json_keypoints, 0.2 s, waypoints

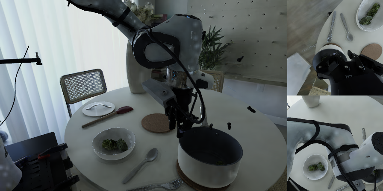R 524 -251 164, 1 4 -100, 20 98 5, 42. Camera 173 -576 487, 52 76 -39, 82 -57 -1
{"arm": {"points": [522.4, -256.2, 283.4, 517.7, -281.4, 162.1, 529.9, -220.3, 165.0]}}

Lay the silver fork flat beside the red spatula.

{"arm": {"points": [443.4, -273.7, 236.4, 437.6, -293.8, 114.2, 458.6, -235.7, 119.4]}}
